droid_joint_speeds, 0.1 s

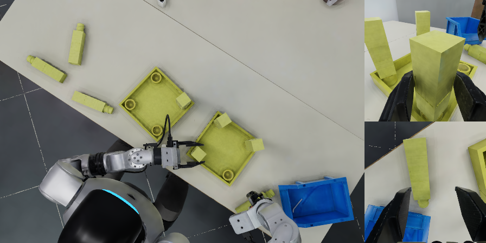R joints -110 -98 131 1 -21 -51 39, 190 -295 80, -2 3 -100, 49 87 2, 51. L joints -2 14 -45 -19 -4 11 -5, 222 -89 81, 60 -80 -10, -80 -60 0, 42. Camera 228 -22 1043, 4 3 -100, 55 -83 0

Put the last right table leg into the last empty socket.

[0.08, -0.05, 0.02, 0.02, -0.20, -0.03, -0.20, 0.37, 0.00, 0.00, 0.00, 0.00, 0.00, 0.00, 0.00, 1.00]
